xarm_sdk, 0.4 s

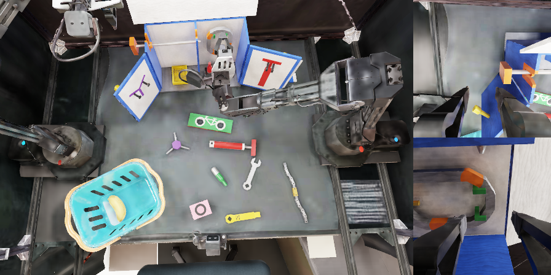R 272 -50 211, 100 4 -1, 1 1 100, 48. L 275 264 293, 0 -1 -100, 4 -100 1, 32. Camera -182 14 814, 25 -1 -97, -5 -100 -1
right.set_servo_cartesian([272.5, -50.2, 210.9, 90.4, 0.5, 92.2])
right.set_gripper_position(635)
left.set_servo_cartesian([275.3, 264.3, 292.9, 179.6, 0.0, 2.4])
left.set_gripper_position(424)

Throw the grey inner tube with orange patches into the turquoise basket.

right.set_servo_cartesian([295.6, -47.2, 213.8, 90.3, 0.3, 92.3])
right.set_gripper_position(647)
left.set_servo_cartesian([275.4, 264.5, 292.9, 179.6, 0.0, 2.4])
left.set_gripper_position(431)
